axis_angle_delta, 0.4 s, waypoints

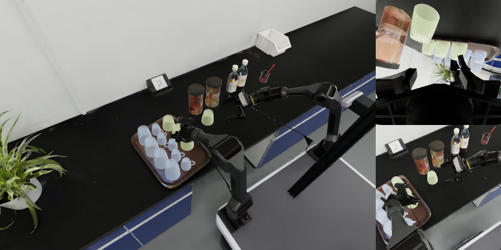R 424 30 156, 37 83 -41, -92 29 -25, 84. L 429 278 75, 39 -26 -89, 54 84 -1, 58. Camera -121 618 1002, 53 -33 -78, -53 -85 0

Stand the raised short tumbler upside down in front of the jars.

right position: -8.2 -0.5 3.7; rotation: 0.03 -0.70 0.72 11.9; gripper: 8.5
left position: -2.9 -3.6 6.4; rotation: 0.30 -0.60 -0.74 11.4; gripper: 1.8
